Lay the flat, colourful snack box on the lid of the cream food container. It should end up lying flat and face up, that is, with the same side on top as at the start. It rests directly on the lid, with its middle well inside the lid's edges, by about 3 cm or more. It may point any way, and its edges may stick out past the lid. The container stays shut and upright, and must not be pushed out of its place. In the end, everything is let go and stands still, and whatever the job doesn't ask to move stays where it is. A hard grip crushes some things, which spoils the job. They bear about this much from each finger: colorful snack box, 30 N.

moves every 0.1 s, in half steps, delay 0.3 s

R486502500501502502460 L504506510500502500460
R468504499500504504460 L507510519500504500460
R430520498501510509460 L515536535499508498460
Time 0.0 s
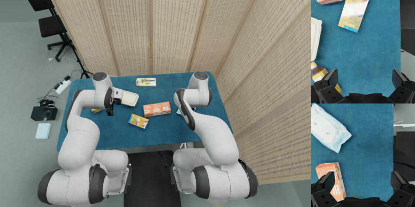C559 R559737380500600500501500400085e560652261 L436737378499600500498500400085e435652260

R394534497502514515474 L520562549498514497476
R361566494503520519489 L524600560495518496491
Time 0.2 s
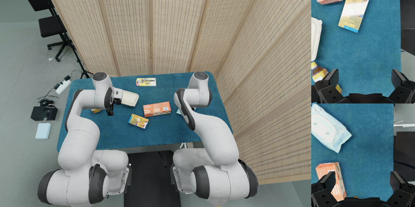C559 R559737380500600501501501400075e560652261 L436737378499600500498500400075e435652260

R344594490502524522500 L527630564493522493500
R342622487501526523500 L527650561490524492500
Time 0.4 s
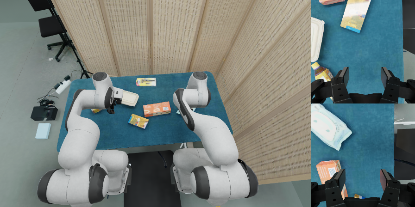C559 R555737381498600501499501400048e560652261 L436737380500600502496502400047e435652261

R347638487499526524500 L525658558492524491500
R355650488497528525500 L523660551492522491500
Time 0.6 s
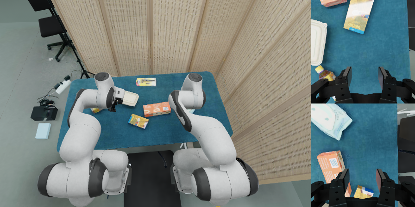C559 R548739381495600503496503400042e560652261 L437740383500600503493503400043e435650264

R360656490497528525500 L523660547494522490500
R371662492496528524500 L523658540494522490500
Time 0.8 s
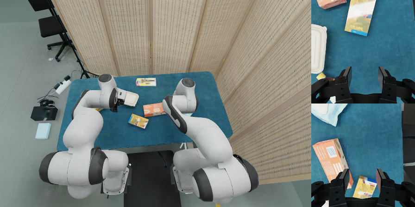C559 R532748380487599506489505401042e561651264 L439752389501600502486502401042e434647276

R379668492496528524500 L523656535494522490500
R399666494494526520500 L523646528495520492500
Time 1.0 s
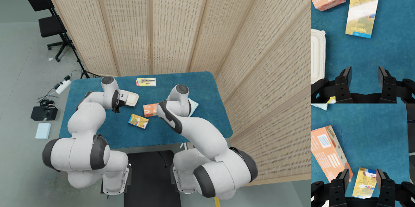C559 R521757380481598509483505402042e561649270 L440763393502600501480501402042e434645287

R420666497495522515500 L521636525496520493500
R452646502495516508500 L522612519495514496500
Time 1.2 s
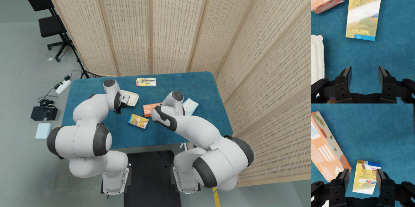C559 R513765380475596511478505403042e561647276 L441771395504600500475501403042e434645296

R469626515496510505500e401536661 L520592513495510496500
R482592521497506502500 L518562513498506497500
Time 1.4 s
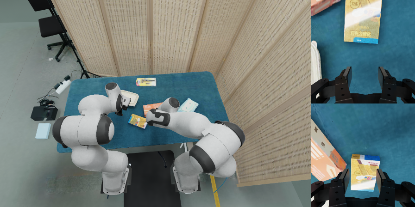C559 R503778378468594513469503405042e556645293 L443784397506600499469501405042e436646309

R491564523 L515542509
R494536520 L513524509
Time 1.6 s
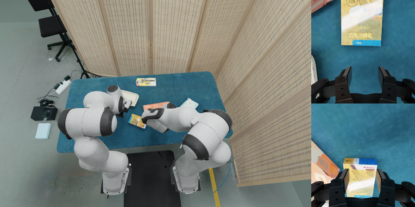C559 R499788376465593514465501406042e550646305 L444792397507600497465500406042e437648317

R498516515 L512514507
R500506512 L510510505
